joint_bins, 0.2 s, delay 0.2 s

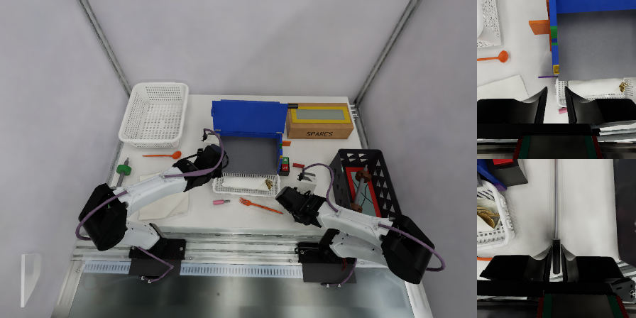R joints 51 62 24 -35 37 56, 173 -222 28, 63 -19 -75, -21 -97 7, 17. L joints -44 80 51 -22 -28 -29, 288 118 117, 73 -5 -68, -7 -100 0, 36. Camera -171 2 960, 51 2 -86, 3 -100 0

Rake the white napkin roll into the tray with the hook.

128 129 128 128 128 129 0 128 128 129 128 129 128 108
